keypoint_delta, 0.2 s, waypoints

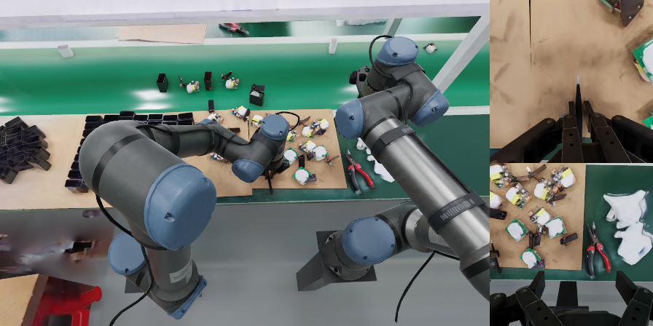R 326 774 513, 0 100 0, 100 0 5, 87. L 75 982 464, 0 100 0, 99 0 13, 14. Camera 994, -1 89 46, 100 1 0

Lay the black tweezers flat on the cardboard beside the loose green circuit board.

R500500500505500500496500499 L500500500485501497513501501
